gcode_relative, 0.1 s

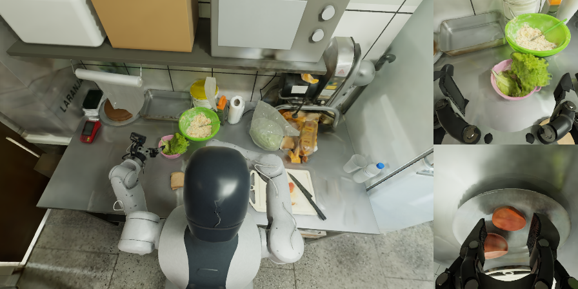R 419 30 29, -1 0 -100, 94 -34 -1, 59. L 457 344 255, 93 -27 -26, -28 -96 -2, 121. Camera -81 -15 1167, 51 3 -86, 7 -100 1

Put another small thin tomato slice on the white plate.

T1 G91 G1 X-1.8 Y-9.4 Z11.7 A0.0 B-0.4 C-2.6 S59.8
